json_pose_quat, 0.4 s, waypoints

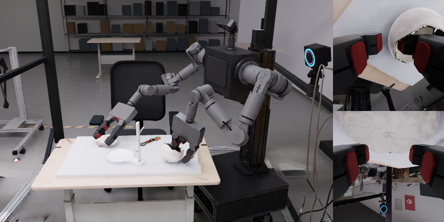R 743 -276 37, 72 37 -58, -45 89 1, 106. L 354 125 39, -1 -38 -93, 47 -82 33, 46. Camera 989 1614 912, -32 -88 -34, -94 34 0
{"right": {"position": [0.743, -0.276, 0.037], "rotation": [0.444, -0.204, 0.865, 0.109], "gripper": 0.106}, "left": {"position": [0.354, 0.125, 0.039], "rotation": [0.185, 0.952, 0.236, -0.053], "gripper": 0.046}}

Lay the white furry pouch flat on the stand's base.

{"right": {"position": [0.679, -0.304, 0.034], "rotation": [0.441, -0.203, 0.868, 0.106], "gripper": 0.105}, "left": {"position": [0.353, 0.126, 0.047], "rotation": [0.186, 0.952, 0.236, -0.053], "gripper": 0.052}}
